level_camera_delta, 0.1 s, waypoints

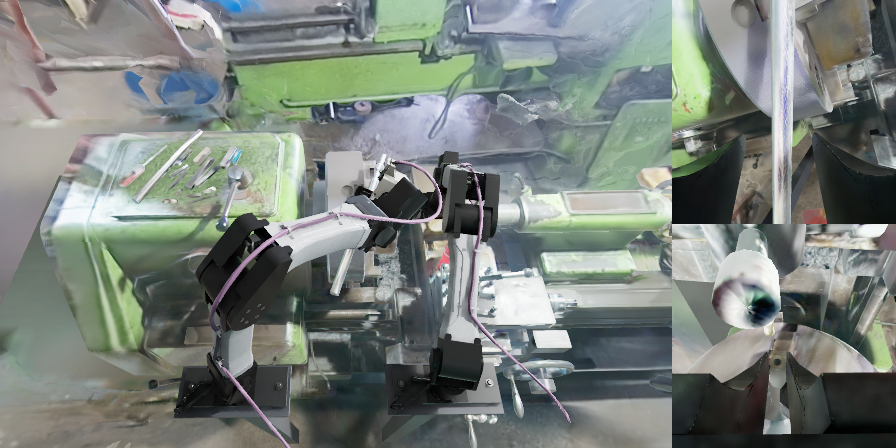R 239 1031 669, -4 99 14, -1 14 -99, 14. L 45 777 483, -7 71 70, 90 34 -26, 58. Camera 1089, -1 85 53, 100 2 0

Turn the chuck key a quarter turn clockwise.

R494500500500501500486 L500500500499499500499
